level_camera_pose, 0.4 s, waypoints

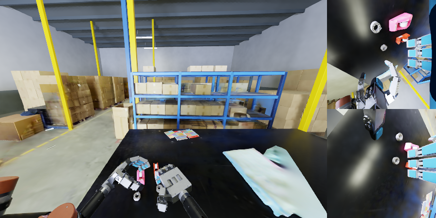R 1 570 403, -1 100 6, -10 6 -99, 100, tips -101 -46 146, -136 -164 144, -110 -184 140, -80 -199 138. L -119 511 445, 74 67 -7, -7 18 98, 104, tips -104 46 144, -133 169 142, -105 187 141, -73 197 139. Base. Head 0 15. Camera 686, 0 26 96, 100 0 0
R500642351499600506490506401100t500500500i500500500m500500500r500500500 L470628361574567493493518598104t500500500i500500500m500500500r500500500 B500500500 E500500

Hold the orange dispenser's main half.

R500642351499600506490506401102t500501500 L470628361574567493493518598107 B520503499
